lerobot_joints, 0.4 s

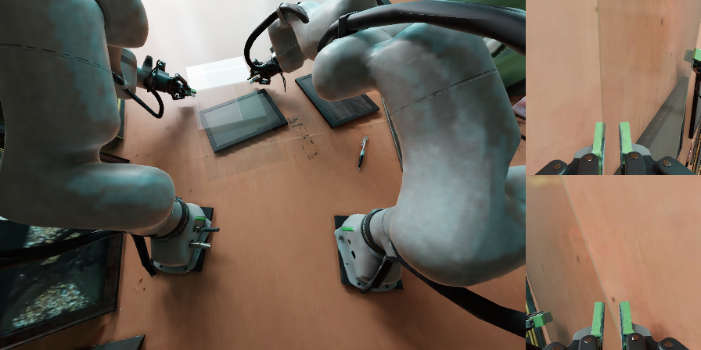R joints 25 68 -3 -60 78 134 -21, 736 145 34, 15 80 -58, -8 -57 -82, 17. L joints 2 51 32 -97 -81 97 57, 622 427 39, 28 -77 -58, 20 -54 81, 16. Camera -61 6 600, 41 6 -91, 7 -100 -3
{"right_j1.pos": 24.7, "right_j2.pos": 67.8, "right_j3.pos": -2.8, "right_j4.pos": -60.3, "right_j5.pos": 78.3, "right_j6.pos": 134.5, "right_j7.pos": -20.7, "right_grip.pos": 19, "left_j1.pos": 1.9, "left_j2.pos": 50.8, "left_j3.pos": 32.3, "left_j4.pos": -97.2, "left_j5.pos": -80.9, "left_j6.pos": 97.2, "left_j7.pos": 56.6, "left_grip.pos": 18}

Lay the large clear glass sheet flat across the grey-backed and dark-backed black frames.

{"right_j1.pos": 24.5, "right_j2.pos": 69.8, "right_j3.pos": -2.6, "right_j4.pos": -58.2, "right_j5.pos": 78.2, "right_j6.pos": 133.6, "right_j7.pos": -19.9, "right_grip.pos": 0, "left_j1.pos": 3.2, "left_j2.pos": 52.8, "left_j3.pos": 30.8, "left_j4.pos": -96.1, "left_j5.pos": -81.6, "left_j6.pos": 97.4, "left_j7.pos": 57.5, "left_grip.pos": 4}
